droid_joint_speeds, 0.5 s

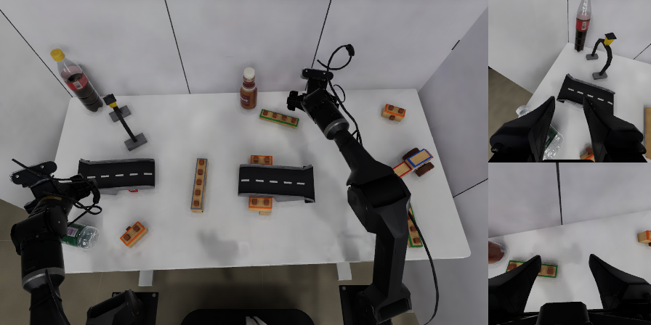R joints 18 125 -110 -27 49 41, 560 -204 94, 59 -15 -79, -21 -98 3, 85. L joints 25 56 -44 -3 33 1, 278 422 182, 68 28 -68, 39 -92 1, 47. Camera 2 13 852, 43 -1 -90, -2 -100 0

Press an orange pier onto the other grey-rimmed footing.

[-0.22, -0.04, 0.06, 0.10, -0.09, -0.17, 0.14, 0.00, 0.00, 0.00, 0.00, 0.00, 0.00, 0.52]
